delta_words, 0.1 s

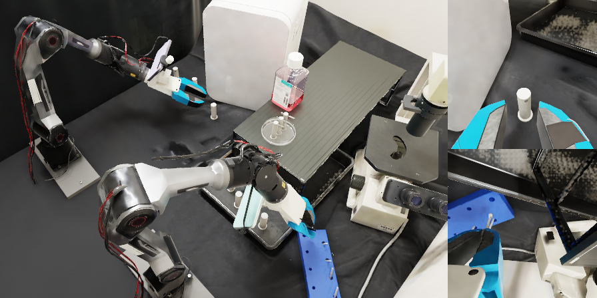R 218 806 379, 53 85 2, 34 -23 91, 2. L -74 819 861, 87 48 -10, -14 5 -99, 30. Camera 904, 0 79 62, 100 0 0

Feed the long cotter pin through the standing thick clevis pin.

R right 2 up 7 away 4 tipaway 1 tipright 1 close 2 L open 1
